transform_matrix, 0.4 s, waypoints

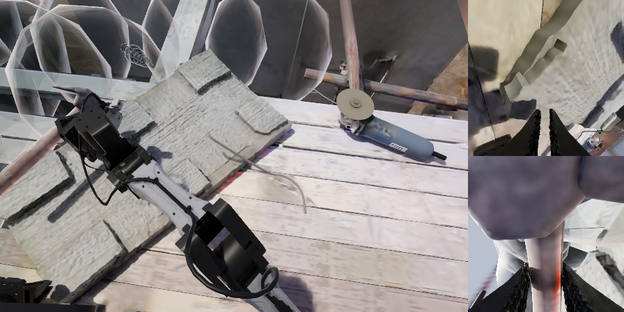R 378 451 170, 38 89 -25, -11 -23 -97, 33. L 52 407 89, 51 -13 -85, 86 13 49, 12. Camera 53 20 796, 44 6 -90, 15 -99 0
right matrix: 0.917 -0.106 0.385 0.378 -0.399 -0.227 0.888 0.451 -0.007 -0.968 -0.251 0.170; gripper: 0.033
left matrix: -0.045 0.861 0.507 0.052 0.983 0.127 -0.129 0.407 -0.176 0.493 -0.852 0.089; gripper: 0.012

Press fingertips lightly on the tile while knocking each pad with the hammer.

right matrix: 0.893 -0.311 0.327 0.386 -0.441 -0.452 0.775 0.330 -0.093 -0.836 -0.541 0.190; gripper: 0.000
left matrix: -0.047 0.857 0.512 0.053 0.981 0.136 -0.137 0.397 -0.187 0.496 -0.848 0.129; gripper: 0.054
